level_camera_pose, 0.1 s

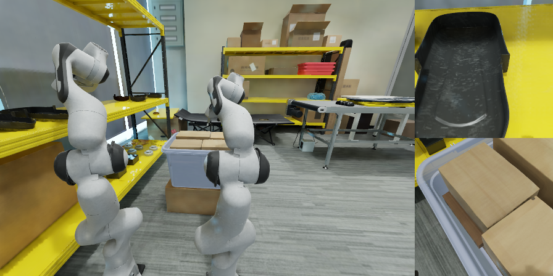R 42 213 964, -40 88 26, 65 7 76, 78. L -666 63 827, -68 73 5, 12 4 99, 78. Camera 943, 0 32 95, 100 0 0
R511553491460588526565507576078 L334516457432573505512504599078

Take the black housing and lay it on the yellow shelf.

L335516455431572505512505599078
